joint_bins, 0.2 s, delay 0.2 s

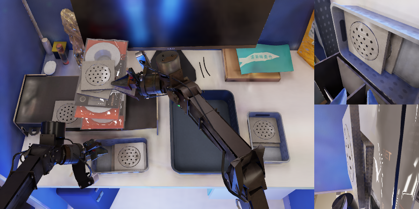R joints 24 130 123 -14 -46 65, 510 71 262, 26 93 -27, 4 -29 -96, 24. L joints -5 97 64 -29 38 158, 367 139 110, 24 -69 -68, 3 71 -71, 24. Camera -7 3 1005, 51 -5 -86, -11 -99 0

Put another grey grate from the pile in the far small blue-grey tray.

127 127 127 128 129 129 70 128 128 128 128 128 128 69
